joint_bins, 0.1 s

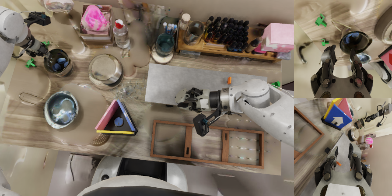R joints 5 -39 -31 -92 -91 -14 -45, 357 -67 178, -14 88 -46, 57 45 69, 33. L joints 32 -38 -45 -60 24 -13 -86, 457 485 132, 0 -1 -100, -19 -98 1, 42. Camera 223 24 913, 17 3 -99, 18 -98 0

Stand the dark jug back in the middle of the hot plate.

119 137 129 132 145 131 122 73 127 129 131 128 126 129 129 91
